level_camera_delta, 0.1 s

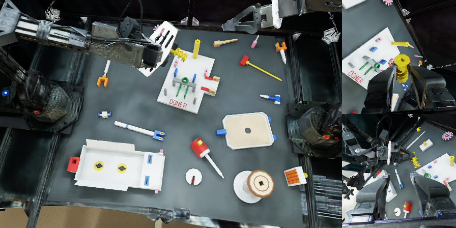R 141 432 401, -85 48 19, 47 57 67, 40. L 8 590 451, 33 70 63, 54 -69 48, 18. Camera 802, 1 93 38, 100 -1 0

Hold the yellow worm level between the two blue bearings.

R500500500500500500499 L521460493497504483482
